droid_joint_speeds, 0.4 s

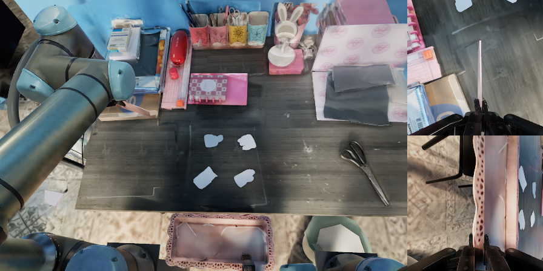R joints 184 -78 156 -168 -138 183, 46 -33 30, 74 4 -67, 67 1 74, 11. L joints 81 -92 114 -114 -95 -78, 465 339 191, 1 -10 -100, -94 34 -4, 2. Camera 17 -2 863, 44 11 -89, 5 -99 -10

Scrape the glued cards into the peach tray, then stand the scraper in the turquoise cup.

[-0.01, 0.02, 0.00, -0.03, 0.00, -0.01, 1.00, 0.00, 0.00, 0.00, 0.00, 0.00, 0.00, 1.00]
